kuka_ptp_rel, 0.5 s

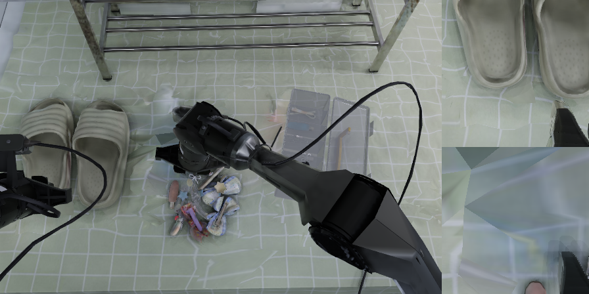R joints 50 140 -120 -2 66 57, 332 105 20, 8 10 -99, -8 -99 -10, 18. L joints 21 56 -39 -16 48 24, 237 336 168, 50 0 -86, 2 -100 1, 20. Camera 9 49 761, 45 0 -89, -1 -100 0

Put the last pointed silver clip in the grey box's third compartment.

R: PTP_REL {A1 -0.64, A2 0.42, A3 -2.49, A4 0.51, A5 1.99, A6 -0.88}
R: GRIP(19.0)
L: GRIP(19.4)
